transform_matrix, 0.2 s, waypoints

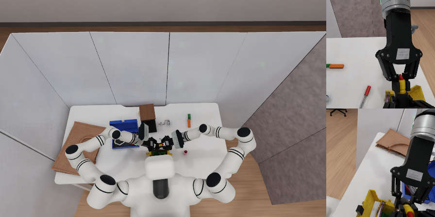R 289 -10 212, 0 73 -68, 95 21 23, 16. L 289 15 193, 0 -70 -71, -100 0 1, 24. Camera -106 12 1395, 49 -3 -87, -3 -100 2
right matrix: -0.313 0.950 0.001 0.289 0.649 0.213 0.731 -0.010 0.694 0.229 -0.683 0.212; gripper: 0.016
left matrix: 0.007 -1.000 -0.001 0.289 -0.710 -0.005 -0.705 0.015 0.705 0.005 -0.710 0.193; gripper: 0.024

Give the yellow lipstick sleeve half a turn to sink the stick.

right matrix: 0.103 0.995 -0.001 0.290 0.682 -0.070 0.728 -0.010 0.724 -0.076 -0.686 0.213; gripper: 0.000
left matrix: 0.006 -1.000 0.003 0.290 -0.709 -0.006 -0.705 0.014 0.705 0.002 -0.709 0.193; gripper: 0.000
